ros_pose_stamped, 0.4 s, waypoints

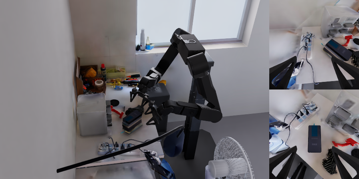R 378 118 219, 44 37 -82, 64 -77 0, 99. L 330 297 229, 83 -4 -56, -4 -100 1, 99. Camera 551 1565 1337, -9 -82 -56, -99 11 0
right_pose: {position: {x: 0.3780, y: 0.1180, z: 0.2195}, orientation: {x: -0.897, y: -0.325, z: -0.283, w: 0.102}}
right_gripper: {position: 0.0991}
left_pose: {position: {x: 0.3300, y: 0.2970, z: 0.2288}, orientation: {x: 0.884, y: -0.015, z: 0.467, w: 0.013}}
left_gripper: {position: 0.0993}

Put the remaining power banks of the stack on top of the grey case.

finished: true
